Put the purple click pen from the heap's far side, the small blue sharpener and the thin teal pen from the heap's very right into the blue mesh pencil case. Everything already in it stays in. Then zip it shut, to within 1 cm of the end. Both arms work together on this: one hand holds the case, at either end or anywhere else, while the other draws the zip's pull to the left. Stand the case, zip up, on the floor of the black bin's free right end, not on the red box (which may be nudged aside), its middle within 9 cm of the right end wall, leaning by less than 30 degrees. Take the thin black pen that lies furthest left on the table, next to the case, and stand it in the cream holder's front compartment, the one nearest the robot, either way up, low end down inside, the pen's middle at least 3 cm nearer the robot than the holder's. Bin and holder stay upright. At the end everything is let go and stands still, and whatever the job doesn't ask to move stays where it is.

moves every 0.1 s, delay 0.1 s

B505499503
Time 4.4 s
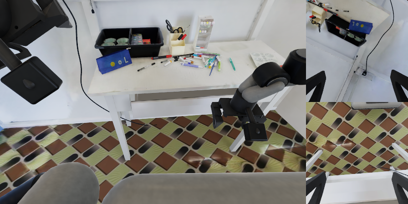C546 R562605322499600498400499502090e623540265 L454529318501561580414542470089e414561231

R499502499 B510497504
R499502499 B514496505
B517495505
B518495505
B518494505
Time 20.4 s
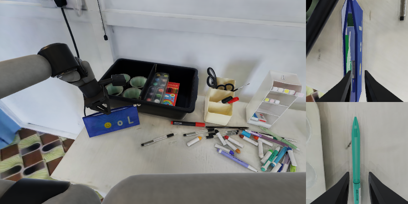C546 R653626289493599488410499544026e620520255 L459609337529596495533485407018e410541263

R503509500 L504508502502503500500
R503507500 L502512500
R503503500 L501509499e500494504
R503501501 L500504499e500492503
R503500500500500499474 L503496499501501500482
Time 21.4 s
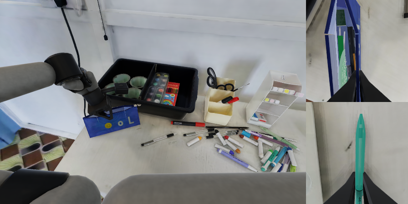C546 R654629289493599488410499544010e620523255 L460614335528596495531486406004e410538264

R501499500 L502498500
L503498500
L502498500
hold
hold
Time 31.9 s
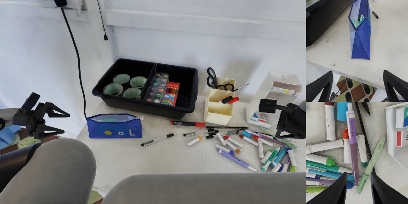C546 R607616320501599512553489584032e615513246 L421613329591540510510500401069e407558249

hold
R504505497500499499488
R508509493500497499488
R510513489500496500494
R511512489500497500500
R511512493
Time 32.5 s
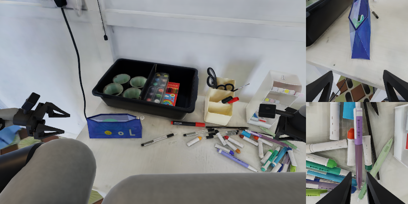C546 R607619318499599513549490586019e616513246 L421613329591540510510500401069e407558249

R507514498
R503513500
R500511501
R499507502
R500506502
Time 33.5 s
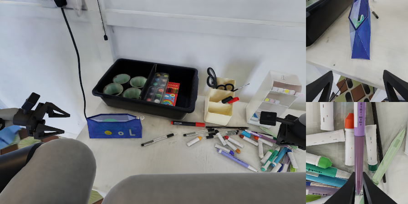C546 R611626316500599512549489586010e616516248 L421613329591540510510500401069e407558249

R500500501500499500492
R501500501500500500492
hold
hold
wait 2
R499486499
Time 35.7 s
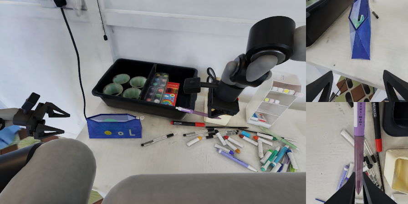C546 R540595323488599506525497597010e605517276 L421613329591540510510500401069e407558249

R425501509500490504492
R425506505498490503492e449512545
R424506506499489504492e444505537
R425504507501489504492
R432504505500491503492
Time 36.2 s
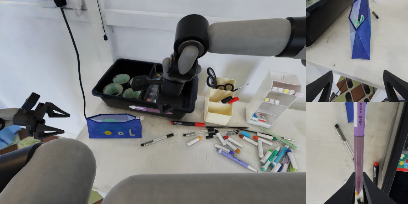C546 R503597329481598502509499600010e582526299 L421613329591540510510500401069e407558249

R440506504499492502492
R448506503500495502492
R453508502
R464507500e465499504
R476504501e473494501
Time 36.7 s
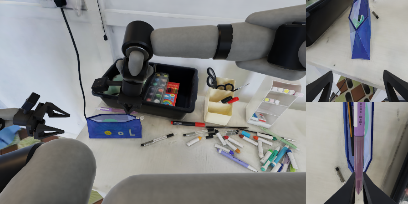C546 R478600331478597500501501600010e561530307 L421613329591540510510500401069e407558249

R488500500
R497498502
R500498502
R501498503
R501498503
R501498503
hold
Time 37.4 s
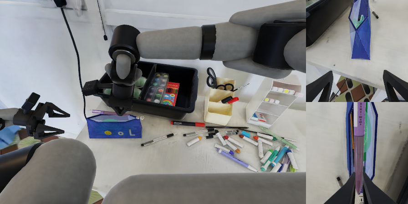C546 R471602330478597499500501600010e554530307 L421613329591540510510500401069e407558249

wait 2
R501511503
R502522506
R502527504500500498492
R500526498498500497492
R498523493498499497492
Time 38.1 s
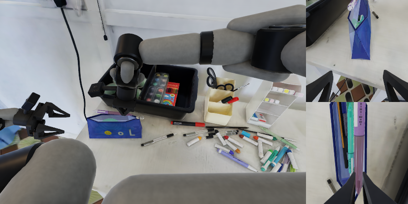C546 R472607335478598502502498600009e553532308 L421613329591540510510500401069e407558249

R504527492498499495492
R507527492498500493492
R504518497499501493492
R503511496499500495492
R502508494498499498492
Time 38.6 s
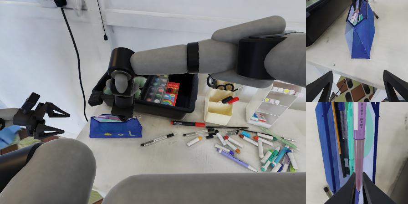C546 R471615334485599502501498600009e548535308 L421613329591540510510500401069e407558249

R502505495498500499514
R502505495498500499511
R502505495498500499508
R502503497
R502503497
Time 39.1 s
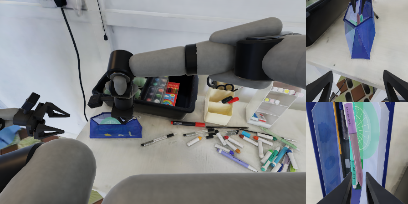C546 R471616333486599501501499600018e547535308 L421613329591540510510500401069e407558249

R502502497
R502502497
R501502498
R500502498
R500501498
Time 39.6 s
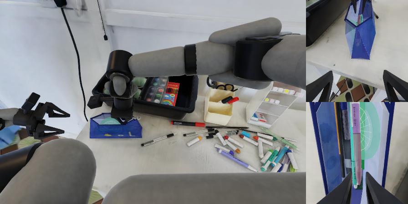C546 R471616333486599501501499600018e547535308 L421613329591540510510500401069e407558249

R501501499
hold
hold
R501481500
R500462500
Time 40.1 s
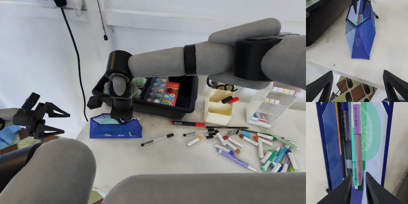C546 R471616332486599500500500600018e548534307 L421613329591540510510500401069e407558249

R513446502502497500500
R525438504505493500500
R552463502506489497506
R567486504507486497506
R577499501506485495508
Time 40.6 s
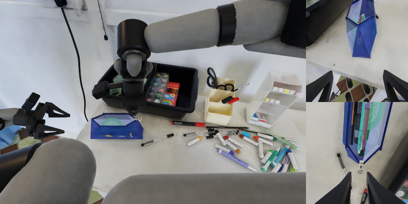C546 R487599329491600500486499599022e560517302 L421613329591540510510500401069e407558249

R575496502507486496505
R569492502508485497507
R569493501507485497505
R570494499507484497507
R569493501507484497505e541485446
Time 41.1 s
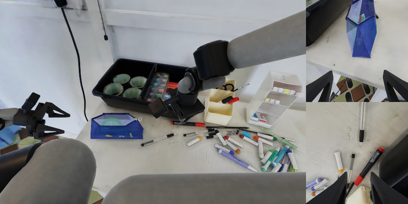C546 R526604325499600505459495591032e586504284 L421613329591540510510500401069e407558249

R569493501507485496507e537491446
R570495499507485496505
R570497497506484497507
R569495502507485497505
R565499506508487497507
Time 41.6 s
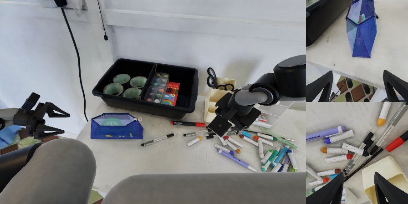C546 R564606322505599511433495574042e601500260 L421613329591540510510500401069e407558249

R558504505507487497505e517511472
R538517508506490499500e515517493
R522531509504496501500
R506531506
R495519509501497501500
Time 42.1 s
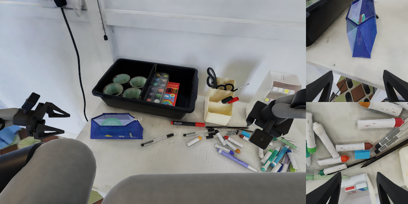C546 R588617323508598519424493564048e608505253 L421613329591540510510500401069e407558249

R494505510502498501500
R496497510503499501500e503504499
R495494509503499501500e503502497
R495493507503499501500
R497494505
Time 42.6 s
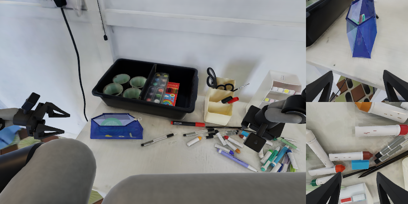C546 R587621324507598519422493562048e608509258 L421613329591540510510500401069e407558249

R496493506
R497495506
R498496505
R498497503
R498497503
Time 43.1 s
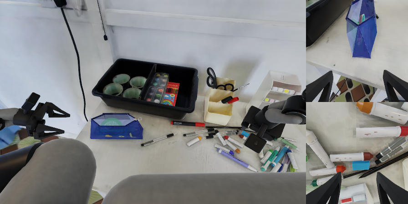C546 R587621324507598520422493562048e608508257 L421613329591540510510500401069e407558249

R499498502
hold
hold
hold
R502508503500501501488
R504516506500502501488
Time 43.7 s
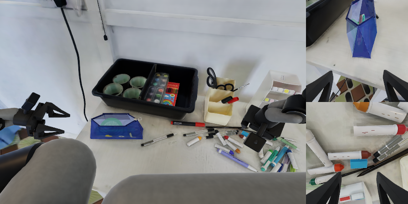C546 R586620325506598521422491562045e608509258 L421613329591540510510500401069e407558249

R506519504499502500494
R500519499
R499513501
R501509501
R501505500
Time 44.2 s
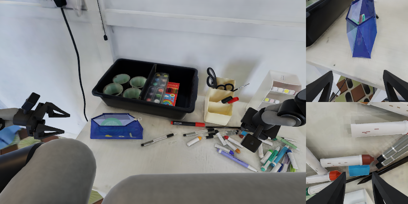C546 R588626327506598521423491564035e608512262 L421613329591540510510500401069e407558249

R501503500
R501502500500500499465
R501502500500500499465
R501502499499500500480
R500502498
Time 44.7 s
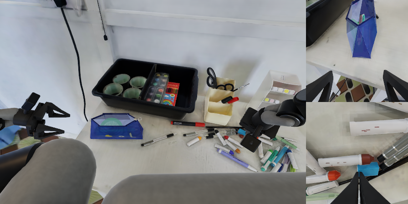C546 R588627328506597522423491564001e608512263 L421613329591540510510500401069e407558249

R501502498
R501502498
R501502498
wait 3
R500495500500500500514
R499490501500500500507
R497492503500500500519
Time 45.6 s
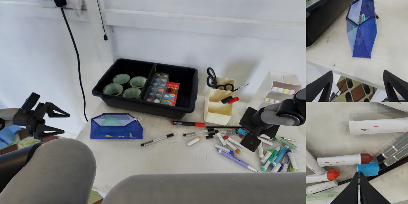C546 R588627327506598521423491563005e608512263 L421613329591540510510500401069e407558249

R494495506501500500514
R493498507501500500525
R493498509501500500517
R495497507501500500509
R499498503
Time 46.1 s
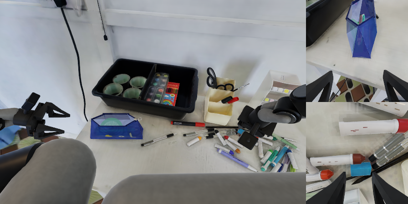C546 R586626329506598521423491563035e608512264 L421613329591540510510500401069e407558249

R501497502
R501497502
R501497502
R501497502
R500498501
hold
R502502503
R504504506
R504506505
R499508499
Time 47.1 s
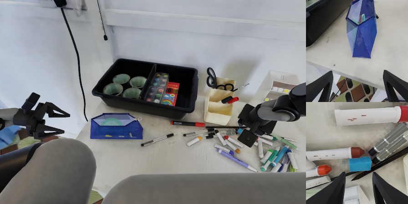C546 R587626331507597522423491564036e608512265 L421613329591540510510500401069e407558249

R499506495
R502502494
R501501493
R499503491
R498502494
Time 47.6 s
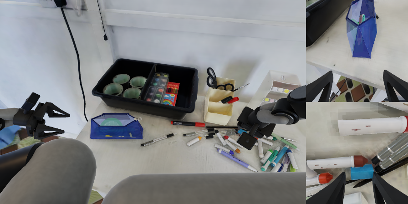C546 R587628329506598521423492564036e608513266 L421613329591540510510500401069e407558249

R499501498
hold
hold
hold
hold
hold
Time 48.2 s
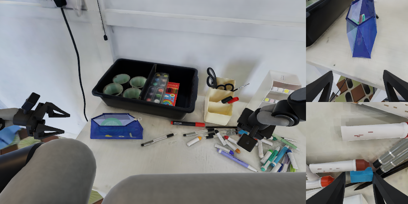C546 R587629329506598521423491563036e608513265 L421613329591540510510500401069e407558249

hold
hold
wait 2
R500500500500500500464
R500500500500500500464
R500500500500500500474
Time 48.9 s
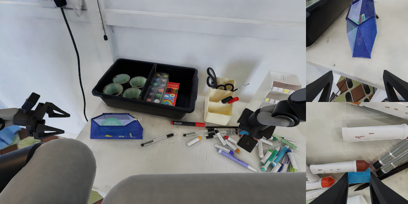C546 R587629328506598521423491563028e608513265 L421613329591540510510500401069e407558249

R500500500500500500474
R500500500500500500474
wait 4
R499483499
R499466499
R493446496
R487437492500500500490
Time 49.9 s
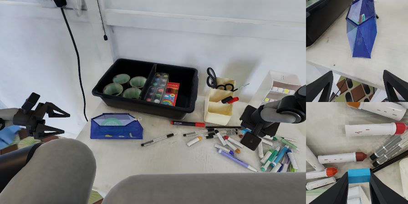C546 R586621327506598521422491563028e608509260 L421613329591540510510500401069e407558249

R463445496500495501490
R448459503500491501490
R432472507499487503490e497498516
R429481507498486503490e496502529
R429489505497487503490
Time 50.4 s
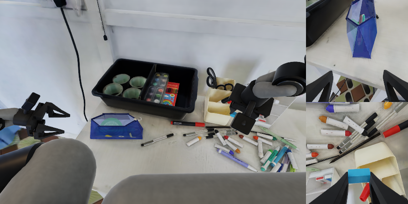C546 R562597328500597522415488552028e606503254 L421613329591540510510500401069e407558249

R429494501496487502490
R426493504497485503490
R425494505497485503490
R427502503497485503490e478520552
R427505504497484503490e475526551
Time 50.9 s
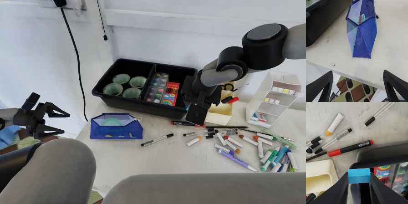C546 R526593330489598517406485531028e597505275 L421613329591540510510500401069e407558249

R428511501496484503490
R428513500497483503490
R432511499498485503490
R439510499498488502490
R448509499498493501490e466528525
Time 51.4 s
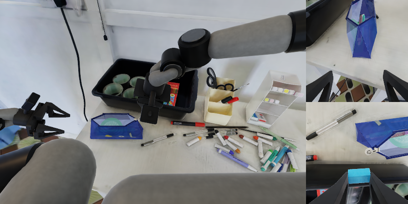C546 R492598332480598510402480507028e581517297 L421613329591540510510500401069e407558249

R452508499499496500490e468527520
R464507499
R475505499
R487500501
R496499502
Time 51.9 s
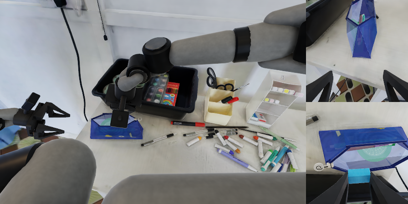C546 R473601330479597507402479501028e568527305 L421613329591540510510500401069e407558249

R500499503
R501499503
R501499503
R500499502
hold
hold
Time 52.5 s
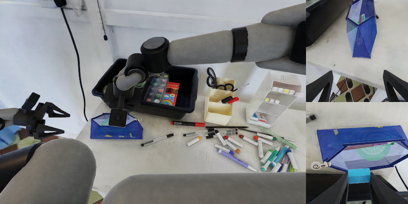C546 R472601331479598507402479501028e567527305 L421613329591540510510500401069e407558249

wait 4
R498512499500501500490
R495524498500502500490
R495527497
R493524494
R494518498
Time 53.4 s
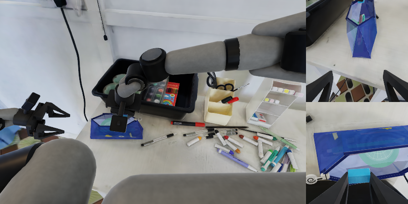C546 R472608332481598508402480504028e565531306 L421613329591540510510500401069e407558249

R495518498
R496517497
R496515497
R497508497
R498503498
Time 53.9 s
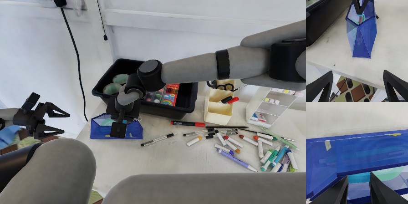C546 R471616332480598508402480504028e563535307 L421613329591540510510500401069e407558249

R499502498500500501514
R499502498500500501510
R500502498500500500508
R501503497
R501502497
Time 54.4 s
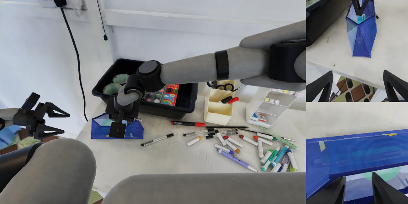C546 R470616332479597508402479504035e563536307 L421613329591540510510500401069e407558249

R501502498
R501502498
R501502498
R501502498
R501502498
R501502498
R501502498
R501502498
R501502498
R500502498
R500502498
R501483498
R501463498
R504447500495508505500 L515505501500504499520
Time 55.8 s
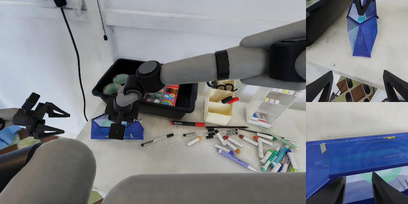C546 R470614330480598507402480503035e564535306 L421613329591540510510500401069e407559249

R510441508491518510500 L530510502500508498520
R521463506486526511500 L541511503501509496511
R524481504483529512500 L543510503501508496500
R523490503482530514500e540517487 L537507502500505497500e502503505
R522492503482531514500e539520485 L532503503e500496504
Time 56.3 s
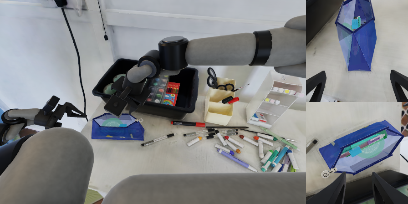C546 R477596329464593495415470544035e578530302 L436618330593538499499500400088e409565251

R521491503482531514500 L529501502
R522492502483530514500 L527501501
R522492504483530514500 L523503498
R522493504483530514500 L520506495
R522495504483530514500 L512505497
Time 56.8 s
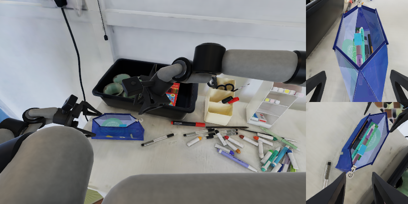C546 R487594329439579492459477588035e596538294 L449618331593537499498502400088e409563251

R521496503483530514500 L505502499
R518504504485525511500 L502502499500500500460
R513510503488521509500 L502502499500500500460
R504513504494512505500 L502501500500500500460e500496503
R498514504499503502500 L502501499500501500460e500495504
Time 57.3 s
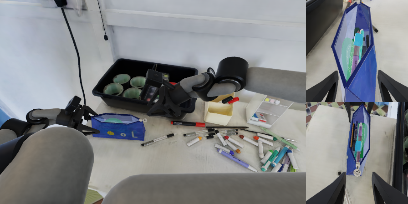C546 R495596329424565503504500600035e605546285 L451619331593537499498501400047e409563251

R498507506 L500501499500501500460
R497499504 L498501500500500501466
R498496503 L498501500500500501466
R499496504 L499501500500500500466
R499496504
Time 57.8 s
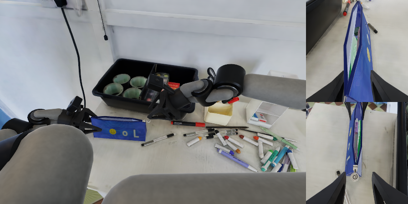C546 R495600329424564504506500600035e605549284 L452619331593537498497501400034e409562252

R499496504
R499497503
R500498502
R500498502
R500499502
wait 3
R499508498500502500500
R497516495500504500500
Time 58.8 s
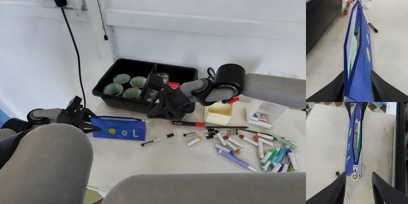C546 R495600330423564505506499600035e605549284 L451619331593537498497501400034e409562252

R496518494
R496517494
R497513499
R497513499
R497508498
